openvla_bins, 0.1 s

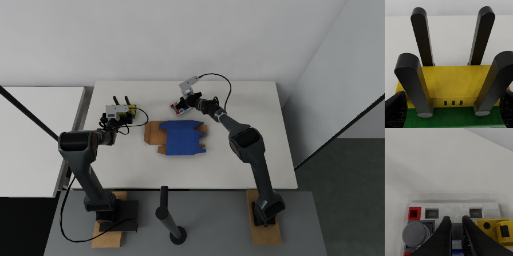R -45 -140 1164, -39 -15 91, 82 -50 27, 14. L -348 -71 1128, 2 -51 86, 100 1 -2, 89. Camera 1014, 0 -48 -88

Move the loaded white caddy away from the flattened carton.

128 126 126 129 128 129 0 128 129 125 128 128 128 246
